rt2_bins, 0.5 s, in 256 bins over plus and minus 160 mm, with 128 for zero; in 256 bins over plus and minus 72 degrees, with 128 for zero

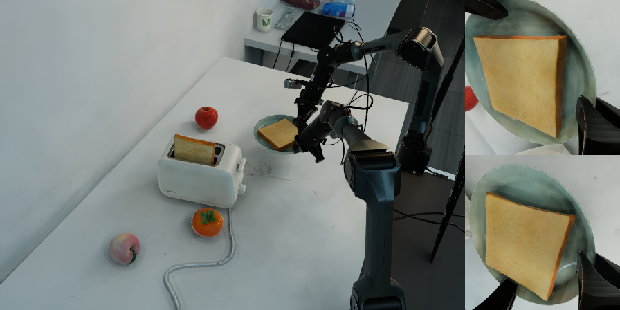R 349 -252 99, 16 41 -90, -32 -84 -44, 5. L 311 -118 100, 41 -18 -89, -73 51 -44, 5. Camera 103 773 935, 31 -65 -69, -90 -44 1

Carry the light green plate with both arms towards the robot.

0 81 168 132 128 128 132 255 75 167 131 128 129 133 255
